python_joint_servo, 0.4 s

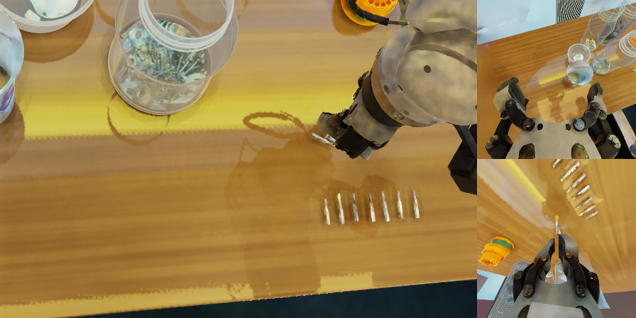R joints -149 96 107 -99 -135 -2 -20, 347 -109 45, 0 1 -100, -82 57 1, 6. L joints 109 -80 -121 -134 51 -29 -61, 358 335 218, 79 -24 -57, -27 -96 2, 120. Camera 138 193 847, 21 -23 -95, -5 -97 22
right.servo_j([-2.608, 1.670, 1.863, -1.722, -2.351, -0.028, -0.341])
right.gripper.move(0.006)
left.servo_j([1.903, -1.404, -2.116, -2.337, 0.889, -0.501, -1.060])
left.gripper.move(0.120)

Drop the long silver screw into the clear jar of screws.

right.servo_j([-2.641, 1.668, 1.841, -1.725, -2.367, -0.042, -0.305])
